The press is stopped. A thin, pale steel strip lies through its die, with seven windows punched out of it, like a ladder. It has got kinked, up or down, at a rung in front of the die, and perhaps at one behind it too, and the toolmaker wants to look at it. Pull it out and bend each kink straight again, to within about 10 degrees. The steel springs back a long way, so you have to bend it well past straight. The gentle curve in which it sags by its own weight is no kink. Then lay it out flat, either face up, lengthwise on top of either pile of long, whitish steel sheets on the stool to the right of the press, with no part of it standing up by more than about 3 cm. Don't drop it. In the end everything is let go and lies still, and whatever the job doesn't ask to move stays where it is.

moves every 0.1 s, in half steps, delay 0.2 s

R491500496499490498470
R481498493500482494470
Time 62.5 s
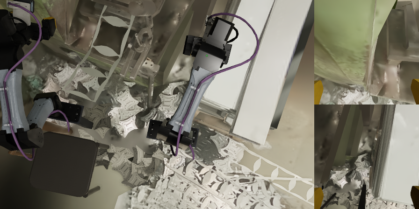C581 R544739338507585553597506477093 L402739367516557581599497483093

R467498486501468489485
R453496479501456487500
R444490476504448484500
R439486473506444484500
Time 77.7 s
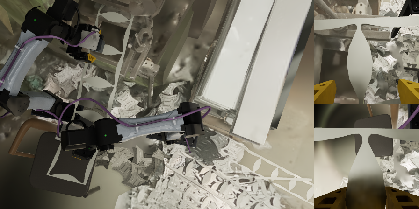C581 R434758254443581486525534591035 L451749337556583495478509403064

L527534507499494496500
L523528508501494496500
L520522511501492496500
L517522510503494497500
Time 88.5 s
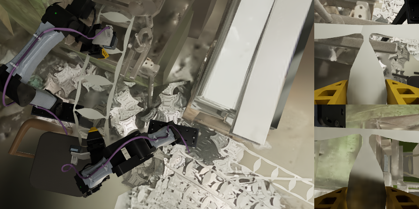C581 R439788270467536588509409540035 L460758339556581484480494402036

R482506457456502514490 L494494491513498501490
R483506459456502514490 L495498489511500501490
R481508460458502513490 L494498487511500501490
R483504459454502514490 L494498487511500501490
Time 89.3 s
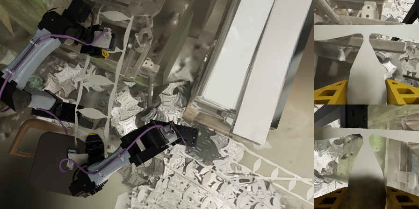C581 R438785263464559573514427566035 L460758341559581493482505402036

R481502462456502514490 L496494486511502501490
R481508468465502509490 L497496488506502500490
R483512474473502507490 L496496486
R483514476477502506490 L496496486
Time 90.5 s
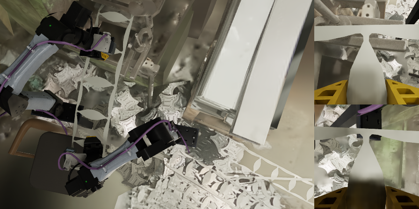C581 R436784259461570560519442579035 L459758339558581499481512402036

R498504492
R498504494
R499504496 L502498501
R499504496 L502496501
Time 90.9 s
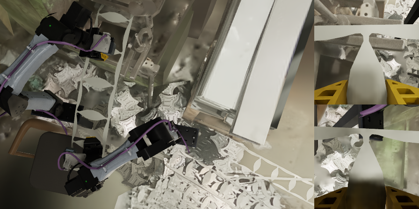C581 R436785258461570559520444580035 L459758339558582498481511402036

R499502496 L502496501
L502496501
L502496501
L502496501
L502496501
L503496503
L502498501
L503498503
L503496503
L502498501
R500502500501500502529
R500500500501500502529
R498500501501502502525
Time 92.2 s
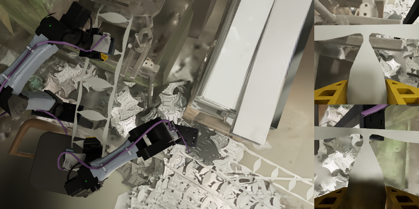C581 R436785258461571558519444581036 L459758339558582497481510402036

R497498503502506508500
R497498505500506508500
R497498505500506508500
R505480486502506508500
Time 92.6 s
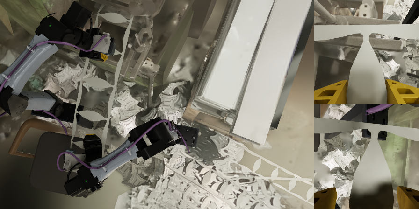C581 R436785258462573557515444582062 L459758339558581497481510402036

R515462469502506508500
R522440475493506504500
R534434497485510500500
R544436540474514497500
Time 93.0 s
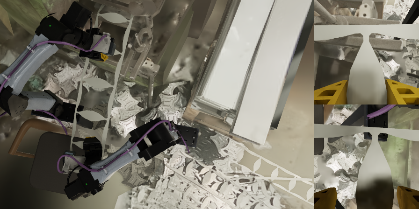C581 R436782254458572555519447583062 L459758339558581497481510402036

R547430566462514498500
R548428585457512503500
R550438586455504504500
R557452580460492506500
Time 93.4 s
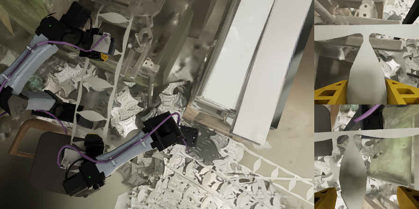C581 R439770258458577547528462588062 L459758338558581497481510402036

R556460576462484512500
R548464562472478520500
R532468543482474526500
R517474526488472526500
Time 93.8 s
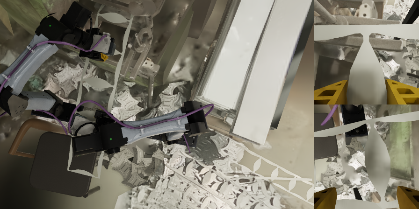C581 R448759276453582534537483591062 L459758338558581497481510402036

R501486512493474519500
R494486510496478518500
R493488506501478518500
R496486507501482518500
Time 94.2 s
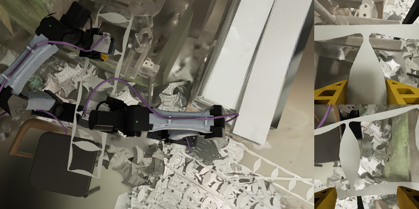C581 R455754284443578527533492594062 L459758338558581497481510402036

R496484507503484520500
R491484506503486518500
R491488505502486516500
R489488505502488516500
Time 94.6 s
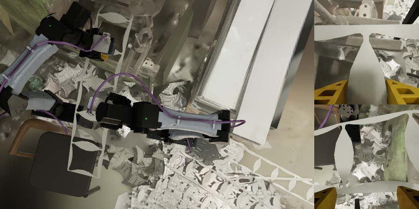C581 R457752286438574526530492595062 L459758338558581497481510402036

R489488505502488516500
R488488503502488516500
R485490500502488514500
R482492496501488512500
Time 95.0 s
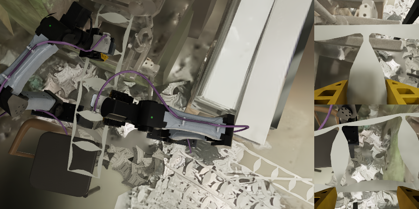C581 R459751288435571526528492596062 L459758339558581497481510402036

R482494494501490510500
R482494494498492509500
R482494496498492509500
R482494496498492509500
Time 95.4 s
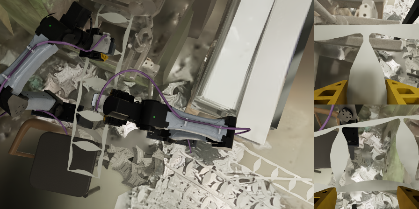C581 R459750289433570525527492596062 L459758339558581497481510402036

R484496496500494508500
R489496497500496506500
R493496498
R498496499
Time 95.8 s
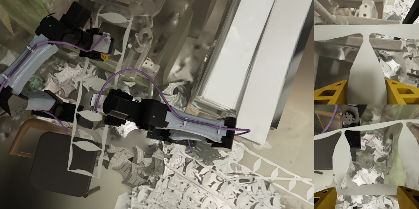C581 R458750288431569523525493597062 L459758339558581497481510402036

hold
hold
hold
hold
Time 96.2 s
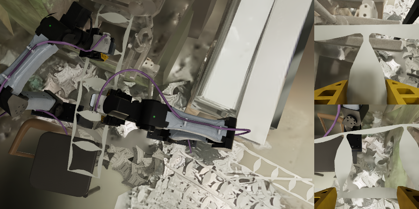C581 R457749288429567522524494597062 L459758339558581497481510402036

hold
R500504531
R500504562501502496500
R497506573
R481510567501492496500
R464512559499486496500
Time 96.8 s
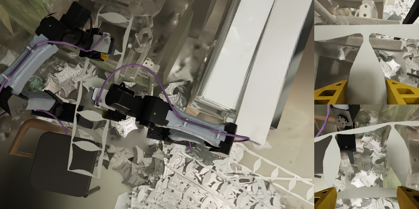C581 R459749295431567526529493595062 L459758339558581497481510402036

R461508556500484500500
R467496540501486504500
R465494524504488507500
R462494512505490509500
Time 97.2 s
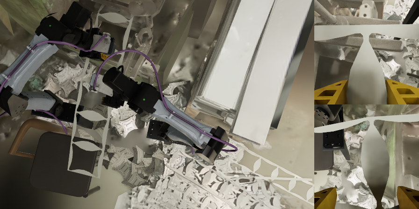C581 R457755306435572524529494596062 L459758339558581497481510402036

R460504513503492505500
R466514513
R472520510
R475520507
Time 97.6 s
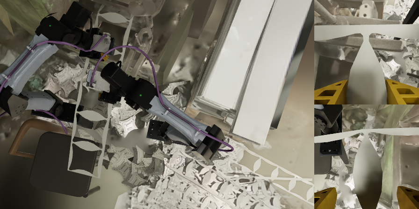C581 R453755309432569524526492596062 L459758339558581497481510402036

R476518504
R476518504
R478520504
R480520501
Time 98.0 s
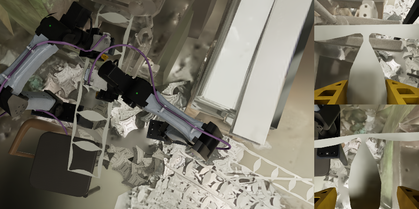C581 R451757310431569524526492596062 L459758339558581497481510402036

R484516500
R487512497
R489510497
R491510496
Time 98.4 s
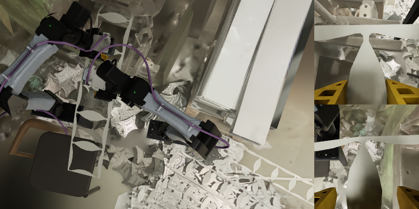C581 R449758311431568524526492596062 L459758339558581497481510402036

R491512496
R493510498
R495506497
hold
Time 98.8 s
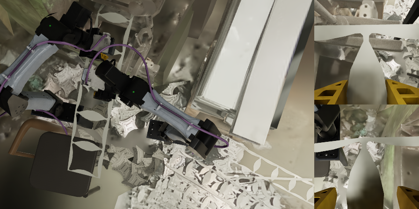C581 R448759311431569523525492597062 L459758339558581497481510402036

hold
hold
hold
hold
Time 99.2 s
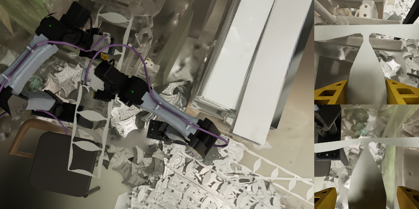C581 R448759311431569522524493597062 L459758339558581497481510402036

R500500500498502501460
R500500500500502500460
R500500500500500500460
R502500499498500501465
R502500499498500501465
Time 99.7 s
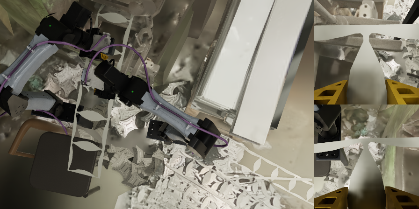C581 R448759311431569523524493597035 L459758339558581497481510402036

R502500499498500501465
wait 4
L501500502500500500528
L500500500500500500528
L500500500500500500525
hold
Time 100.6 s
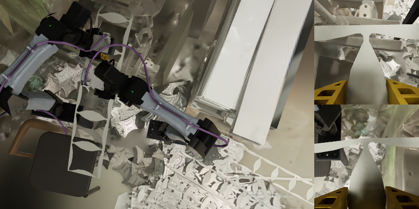C581 R448759311431569522524493597036 L459758339558581497481510402050

hold
hold
L483480507502502501500
L468460511
R496500486504502499490 L457436501500502500500
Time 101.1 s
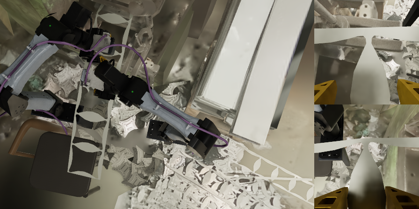C581 R447759310431569521523494597036 L459758339558581497481510402062

R490500472506502500490 L450430484493502498500
R493500473506504500490 L459452472488504501500
R489492458511506503490 L470464458481504499500
R484478448517510508490 L481468451478504496500
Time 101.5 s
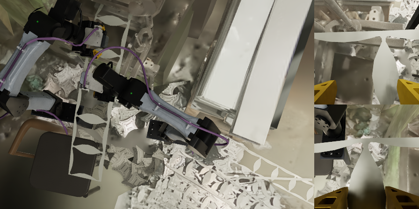C581 R446761307432571519521494598036 L455747341561579502484515403062

R480474435520510511490 L485464450479502491500
R479472437520514511490 L489460451480500487500
R481474445520518513490 L491458451479498485500
R481472451520520513490 L491458453477496485500
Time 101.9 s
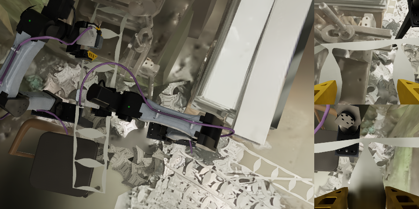C581 R443763294432571518515490598036 L453742337564577496483510402062

R483480453520522513490 L495466460476496488500
R483488453522522513490 L497476466475496490500
R484498455522524511490 L500484471475496492500
R484508455521524509490 L501490473472494495500
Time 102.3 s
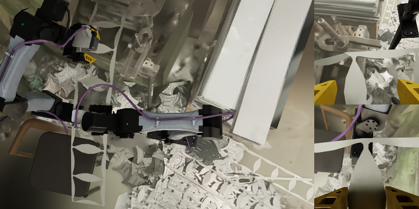C581 R441762279431569521513483598036 L453736332569572492484504401062

R485512459521524509490 L503496474470494498500
R485512459522522511490 L504500476469494500500
R484508457520520511490 L506506476468496502500
R483502453520520513490 L506514476466496503500
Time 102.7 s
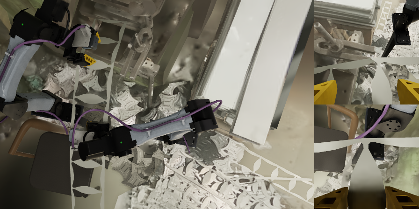C581 R438767266432569525512477596036 L454735330572569488487496401062

R481494453518518514490 L508518475466498505500
R478480448517518516490 L507526471464500505500
R479470446513516517490 L505532465463500508500
R484470446513516517490 L503536466463500510500
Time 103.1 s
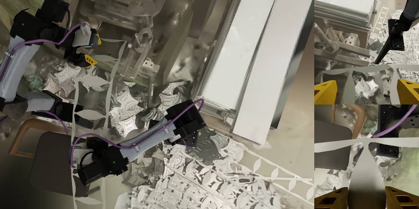C581 R437774253434570529512472595036 L455734328573566484489488401062

R487474445514514515490 L498540455463502510500
R490476447516512512490 L492544446464502512500
R492476446515512510490 L488546439466502511500
R494476446516510512490 L479546429468504511500
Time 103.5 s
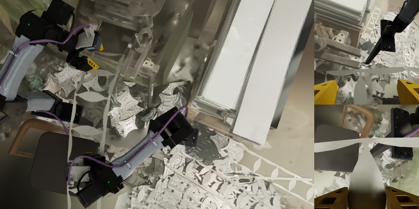C581 R434775238433568528513473595036 L455739324571566475490475404062

R495476443516510512490 L473548422470504510500
R497478449516508512490 L473550424470504510500
R496476453516508512490 L472554425470504510500
R496474462516508512490 L470554427472504512500
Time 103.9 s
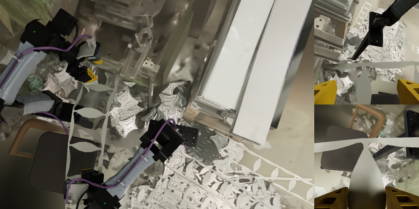C581 R433776224432569527513475596036 L452746315567566466490462408062

R496474468516508512490 L470552434474504511500
R496474486518506512490 L478536450481504507500
R498474494520506511490 L481530460483504507500
R498474501520506511490 L484528463483504505500
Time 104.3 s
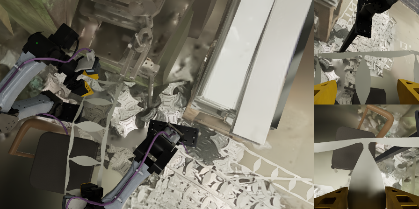C581 R433776212432569525513477597036 L448755305562566458491452413062

R498474499520506511490 L481530462483504507500
R496476501520504511490 L484526463485504506500
R497476505520504511490 L485520469488504503500
R496476509520504511490 L488518472488502503500
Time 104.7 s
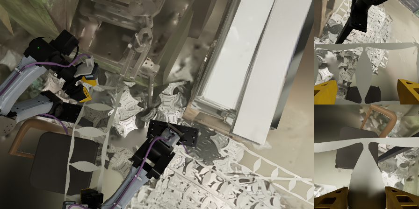C581 R433776208432569525513478597036 L445759301560565454492448415062

R496476509520504511490 L489516474488502503500
R494476510520504511490 L489516474486502504500
R494476510520502511490 L489514476486502504500
R496476509520502511490 L489514476487502506500
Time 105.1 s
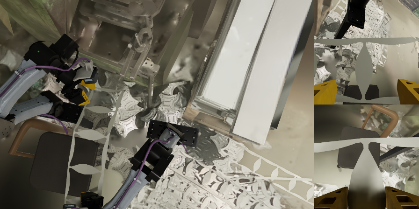C581 R433776206432569525514478597036 L444761298559565453492447416062

R495476514520502511490 L492510479488502503500
R496476516520502511490 L493508481490502503500
R495476520520504511490 L494506485490502503500
R495476520520504511490 L494504485490502503500
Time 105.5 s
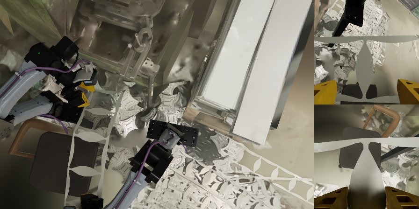C581 R433776204432569525513479597036 L443763297559565452492445417062

R495476520520504511490 L494504485490502503500
R495476520520502511490 L494504485490502503500
R495480520520502511490 L494504487490502503500
R495482520517502510490 L495502489492502502500
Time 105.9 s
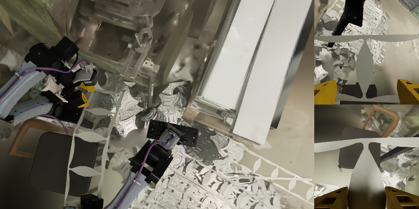C581 R433775204432569526514478597036 L443763296559565451492445417062

R493486514513502509490 L495500491495502503500
R494490510508502506490 L496500493
R497494505 L497500495
hold
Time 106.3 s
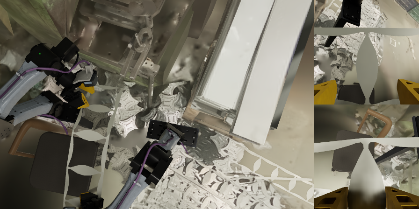C581 R433774206430565530515472595036 L443763295558564449492443418062

hold
hold
hold
hold
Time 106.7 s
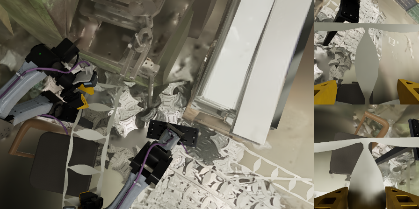C581 R433773207429563532516471594036 L442763295558563448492442419062

L513514488508498498500
L521524480514498498500
L527530478520496497500
L535526499517488495500
L539524514514484498500
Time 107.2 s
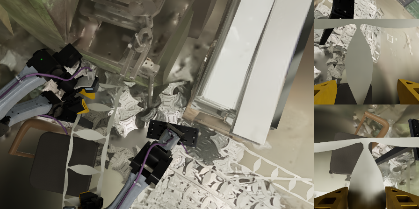C581 R433773207429563532516471594036 L443765289555564446488442419062

L538522519510484499500
L536518519512486497500
L532514518511488495500
L532514518511488495500
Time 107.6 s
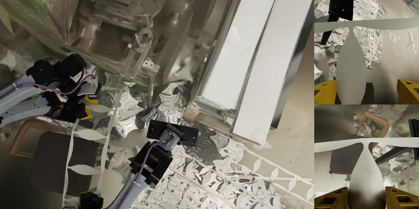C581 R433773207429563532516471594036 L445769286554566448489444418062

L529512517512490493500
L529510515512490493500
L526506518512490493500
L524500520512490491500
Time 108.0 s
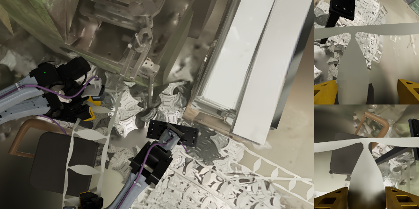C581 R433773207429563532516471594036 L447772285554566448491444418062

L521498523512490491500
L518498522512492493500
L516498521511492493500
L516498521511492493500
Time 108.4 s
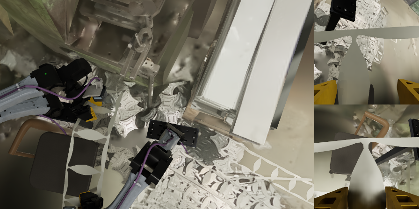C581 R433773207429563532516471594036 L448772285555566449491444418062

L513498517511494493500
L512498513507496494500
L506500509505498497500
L503500505
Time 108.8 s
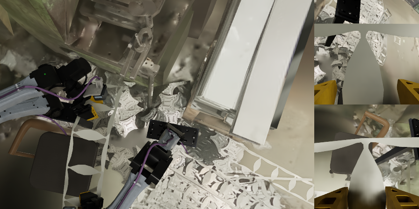C581 R433773207429563532516471594036 L449772287557567453492447416062

hold
hold
hold
hold
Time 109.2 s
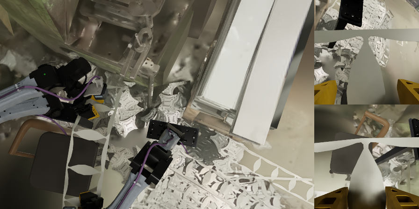C581 R433773207429563532516471594036 L450772288558567454492449415062

hold
L499500498498500501460
L499500498498500501460
L499500498498500501460
L499500498498500501465
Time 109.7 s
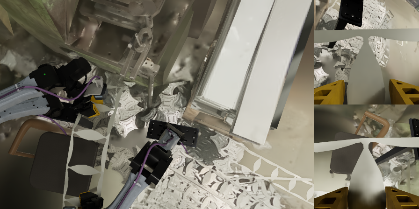C581 R433773207429563532516471594036 L450772288558567454492449414040

L499500498498500501465
L499500498498500501465
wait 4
R500498500494500502490 L501494504508500498490
R500498500490500503490 L503490510518500497490
R500496500484500502490 L503480520531500494490
R501492502478500504490 L505470528545500492490
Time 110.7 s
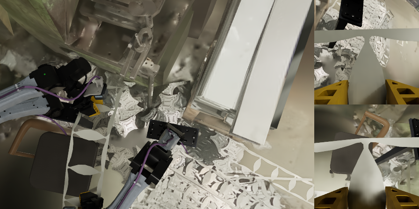C581 R433773207429563531516471594036 L450772288558567455492449414036

R502484501474500503490 L506460531555498489490
R504474499468498504490 L505454534561498488490
R503466497464498505490 L504456530561498490490
R504466499464498505490 L503456528561498490490
